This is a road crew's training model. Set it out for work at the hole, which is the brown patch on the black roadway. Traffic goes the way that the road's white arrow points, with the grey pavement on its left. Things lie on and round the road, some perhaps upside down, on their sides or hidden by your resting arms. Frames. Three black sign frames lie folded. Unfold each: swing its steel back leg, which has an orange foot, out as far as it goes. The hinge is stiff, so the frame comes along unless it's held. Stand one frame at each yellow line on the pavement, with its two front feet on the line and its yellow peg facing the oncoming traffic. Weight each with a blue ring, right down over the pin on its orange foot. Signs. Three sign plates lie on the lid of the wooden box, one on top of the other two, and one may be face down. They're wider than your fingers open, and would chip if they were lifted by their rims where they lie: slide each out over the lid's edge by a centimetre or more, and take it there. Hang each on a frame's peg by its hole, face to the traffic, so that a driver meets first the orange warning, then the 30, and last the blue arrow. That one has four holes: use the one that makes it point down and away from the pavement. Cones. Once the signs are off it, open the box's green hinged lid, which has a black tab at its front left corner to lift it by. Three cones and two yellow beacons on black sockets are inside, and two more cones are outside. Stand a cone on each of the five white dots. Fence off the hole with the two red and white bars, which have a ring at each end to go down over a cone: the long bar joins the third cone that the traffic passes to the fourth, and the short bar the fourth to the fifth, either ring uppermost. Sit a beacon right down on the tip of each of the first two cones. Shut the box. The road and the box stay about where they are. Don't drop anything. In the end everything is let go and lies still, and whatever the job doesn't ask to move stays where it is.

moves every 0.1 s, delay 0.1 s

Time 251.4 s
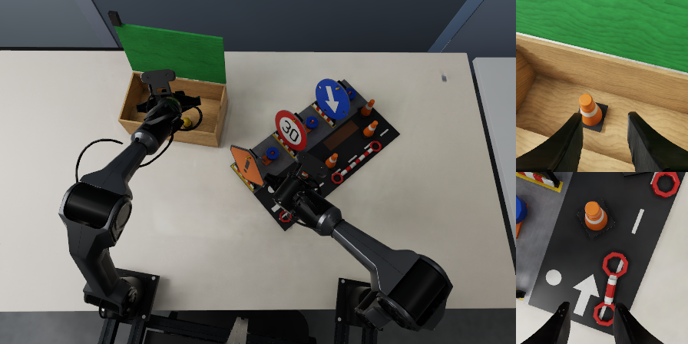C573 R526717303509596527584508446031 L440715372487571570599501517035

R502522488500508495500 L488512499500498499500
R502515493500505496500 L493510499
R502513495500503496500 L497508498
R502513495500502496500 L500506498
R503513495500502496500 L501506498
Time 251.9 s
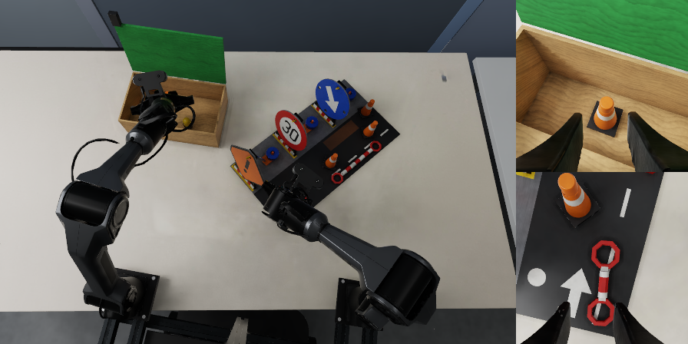C573 R526724299515595526578505438031 L436717373486570570598499521035

R503512496500502496500 L501506498
R503511496500502496500 L501506498
R503511496500501496500 L501505498
R504512496500501496500 L500504499
R504509497500501497500 L500502499
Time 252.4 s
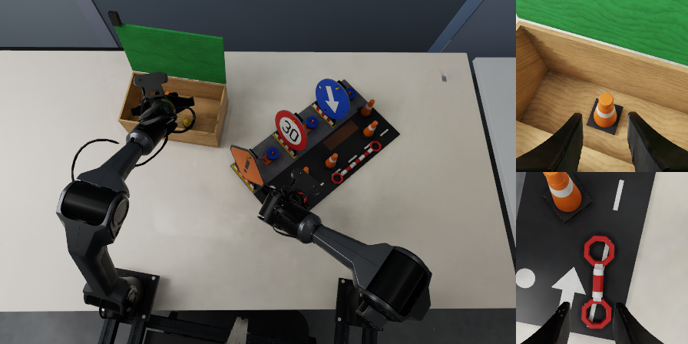C573 R526727297519595526577502436031 L436718372486571570598499520035

R503506499
R503504499
R503503500
R502503500
R502503499
R502503499
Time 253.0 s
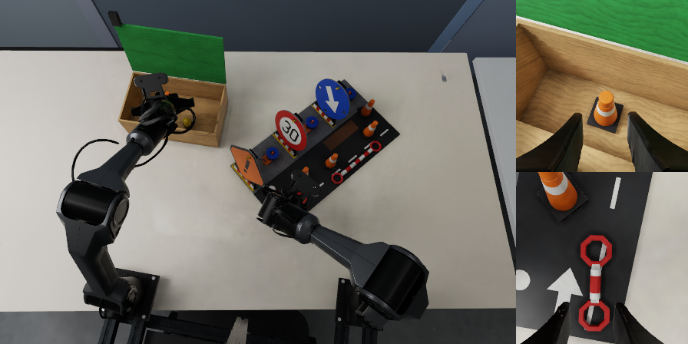C573 R527729297520595526576501435031 L436718372486571569598500520035

R502502499
hold
hold
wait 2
R502507503
R504514505
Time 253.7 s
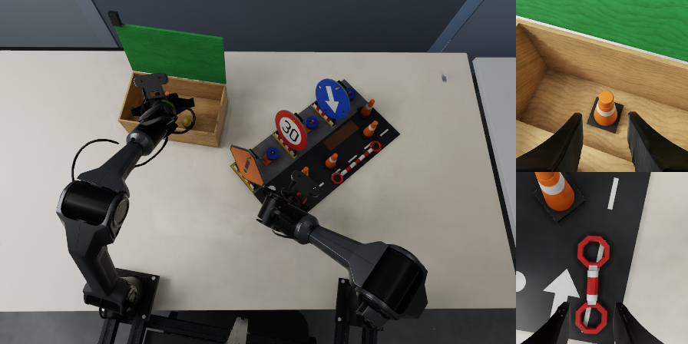C573 R527729297521594526576500435031 L436718372486571569598500520035

R505517506 L499505507
R505516506 L498510512
R504513506 L498512516
R503508505 L499506513
R503507504 L500503512
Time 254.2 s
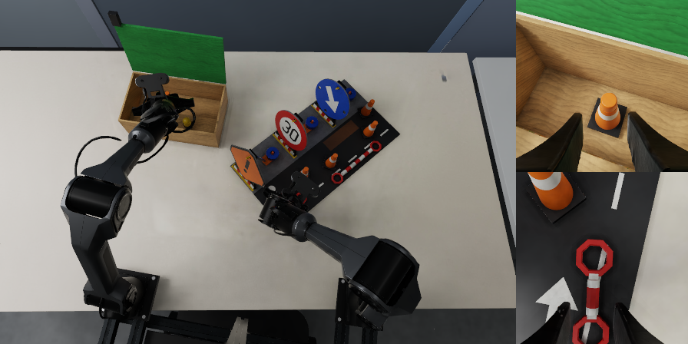C573 R528735298521594526577500436031 L435722374486572568598500520035

R504506504 L500502512
R504506504 L500502512
R504506504 L500502512
R503505503 L500502511
R503505503 L500502511
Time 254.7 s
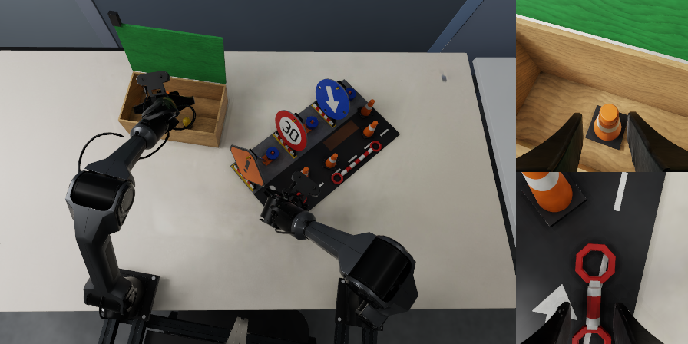C573 R529738299521594526577500436031 L434725377486572568598500520035

R503505503 L500502510
R503503503 L501500508
R503502502 L501498506
R503500502 L501496505
R503500501 L501496505
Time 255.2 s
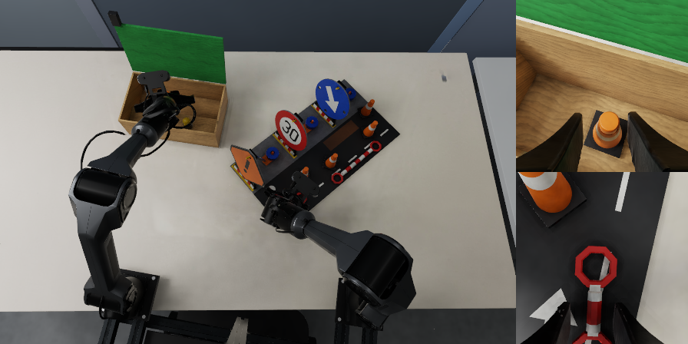C573 R529740299521594526577500436031 L434727379486572568598500520035

R502500501 L501496505
R502500501 L501497504
R502500501 L501498503
L501499502
hold
hold
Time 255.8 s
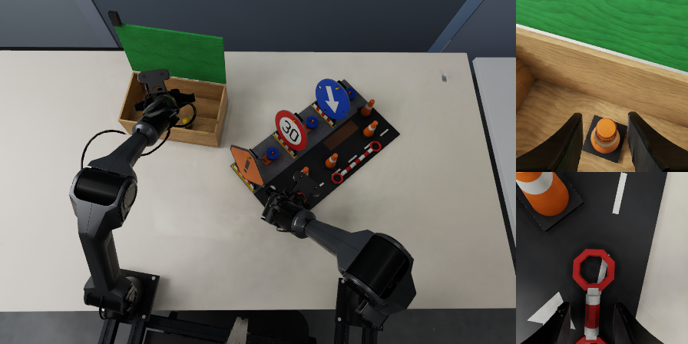C573 R529740299521594526576500435031 L434726380486571569598499520035

hold
hold
R500499500500500500469 L500500500500500500466
R500499500500500500469 L500500500500500500466
R500500500500500500484 L500500500500500500480
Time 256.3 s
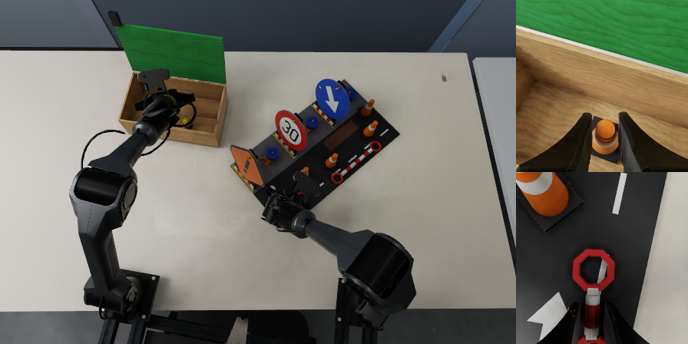C573 R529740299521594526576500435013 L435726380486571569598499520018

R500500501500500500491 L500500500500500500486
R500500500500500500491 L500500500500500500486
R500500500500500500491 L500500500500500500486
R498485501
R497470502500500501491
R490453508503498505491 L502483498
R483444514504496509491 L503466497
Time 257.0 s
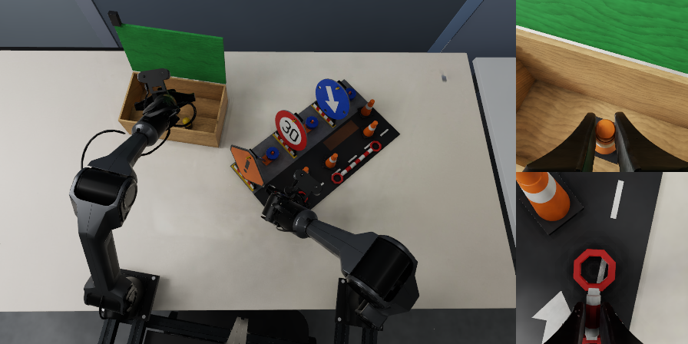C573 R529735300521594526576501435010 L435726380486571569598500520015

R479439522507493512491 L510450491
R478436527508491513491 L515438486502499499490
R483434531509489512491 L528438480502501498490
R488434534509488511491 L537441478502503497490
R497438539509486508491 L546447475501504496490
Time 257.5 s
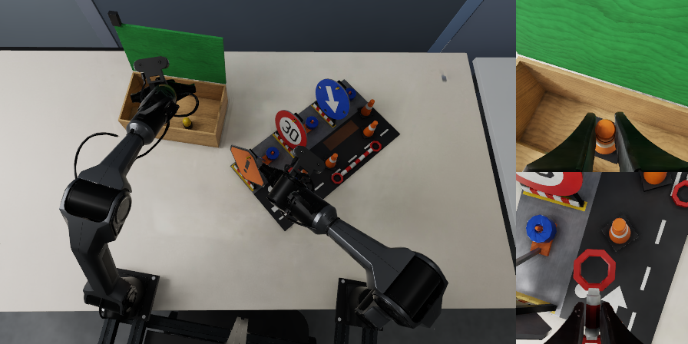C573 R522714309505593536580518443010 L438710378486570570598499520015

R503441542509485505491 L550451473501505496490
R509452540507486501491 L546461475501505496490
R513462536506488499491 L541468477501504496490
R514471533505489498491 L537473479501503496490
R509482523503491499491 L526480484500502497490
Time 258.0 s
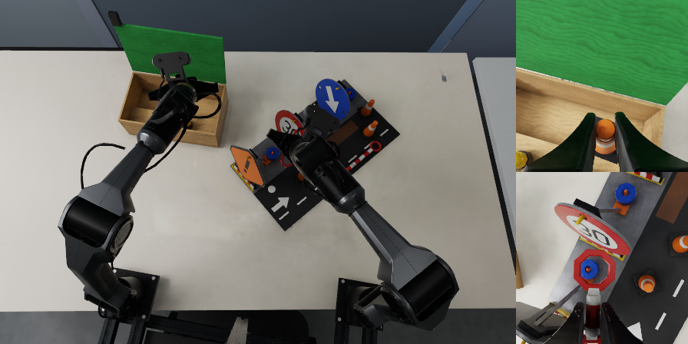C573 R526692328492588547587529461010 L458691369495569572599495512015

R512486523502491498491 L526481483500502497490
R516487527502491497491 L530480481500502496490
R521487532503490495491 L535478479501503496490
R515489524503492496491 L528481482501502496490
R517492523502492496491 L528483481501502496490
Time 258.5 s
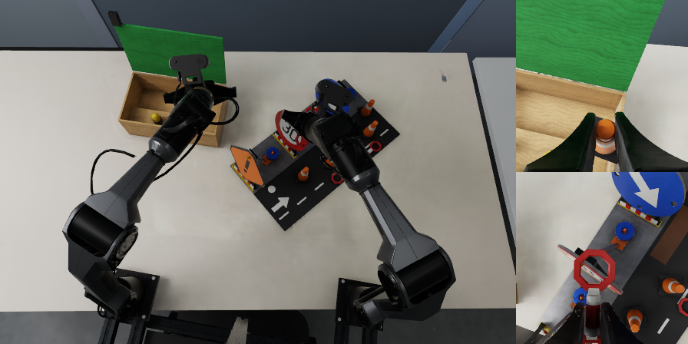C573 R534687339491587549592525471010 L470685363500569573599493507015

R521495525501492496491 L530483479500502496490
R526496530501491495491 L533482476500502496490
R519496523502493496491 L527484480500502497490
R520498521501493496491 L527486479500501496490
R523501522501493495491 L529487477500501496490
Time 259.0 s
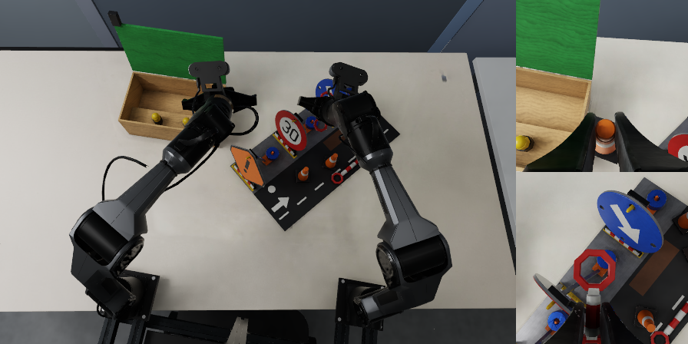C573 R543687349493587548596519479010 L481681357504568573599490503015

R529502525501492495491 L532488475500501496490
R522501519500494496491 L526490479500501497490
R522503518500493497491 L525491479500501498490
R524505519500493496491 L526494476500501498490
R530508521500493495491 L529495474
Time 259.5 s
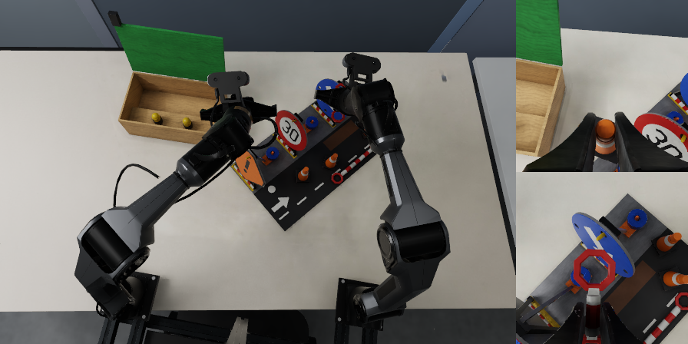C573 R555691357496589546598512486010 L494678349510568572599485501015

R523505517500494497491 L524497478500501498490
R523506516500494497491 L524500478
R524508516500494497491 L525503475499500498490
R529512517499493497491 L527504473
R522508514500494498491 L522503477
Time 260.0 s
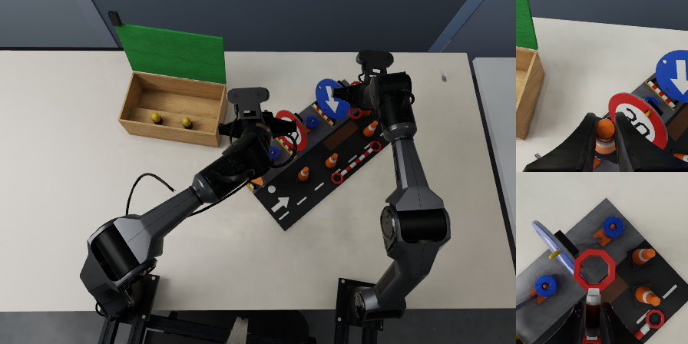C573 R568698363498591542600505493010 L505678339513568572598483499015

R522510512500494498491 L521506477499498499490
R524513512500494498491 L522509474
R527517513499494498491 L524512472499497499490
R521511512500495499491 L518509477
R517513510500496499491 L516514477499497500490
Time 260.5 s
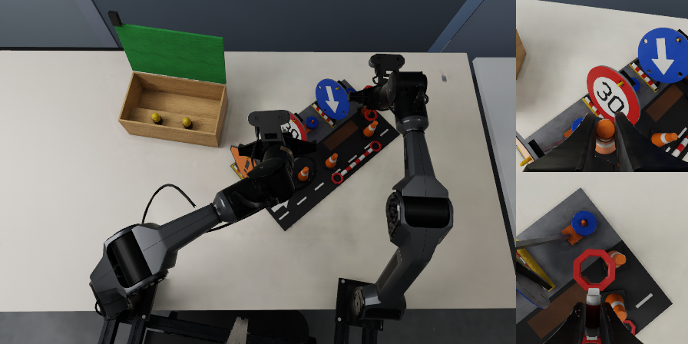C573 R580707365500593536600501499010 L515681329514569571598481500015

R515516508500496500491 L516518475499495501490
R516521508500495500491 L516523472499494501490
R511514507500496500491 L512518478499496501490
R505514505 L508521480500495501490
R500515504 L504527480501494503490
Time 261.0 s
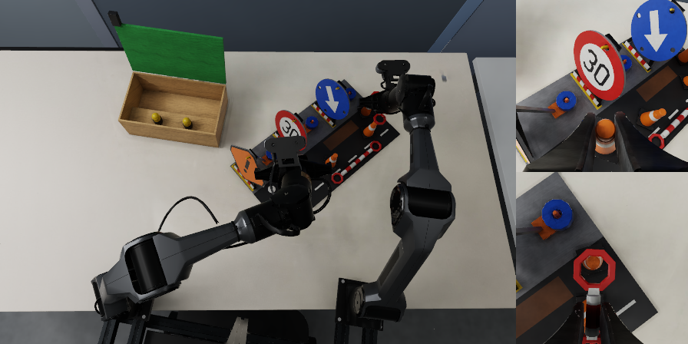C573 R588715366500595532600499503010 L523688319512570571598480504015

R499517505 L503536478501492504490
R499512505 L499542478500491505490
R498504505 L494544480500491506490
R498498505 L489544483501490506490
R497496505 L484543488501490507490
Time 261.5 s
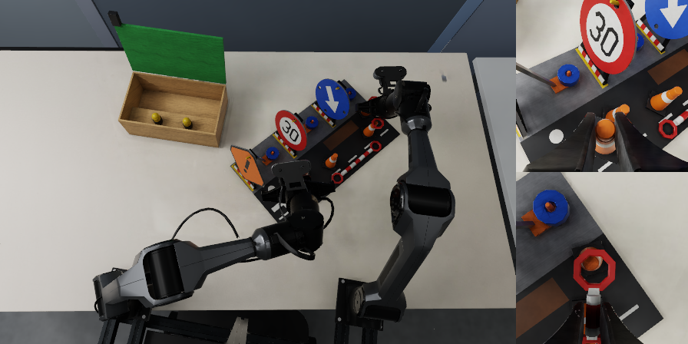C573 R588721366499595532600499503010 L525701312504570572598482511015

R497496504 L480542493501491508490
R497496504 L479538495501492508490
R498497503 L480531500500494508490
R498497502 L482525503499496508490
R499498501 L484519505498497508490
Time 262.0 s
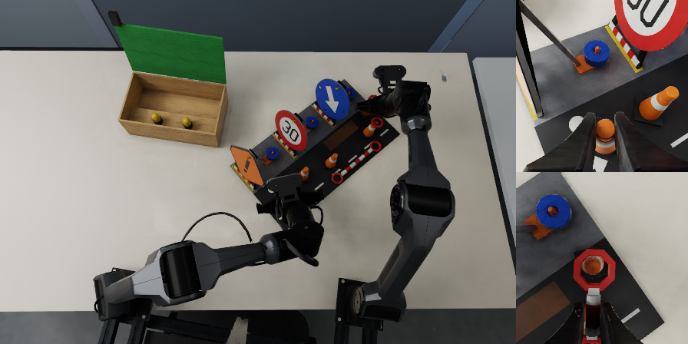C573 R588721367499594533600500504010 L519718310491570571597491522015

R500498501 L485516506498498507490
R500498500 L485513506498498506490
L487511505498498504490
L489511504499499503490
L490511503499499503490
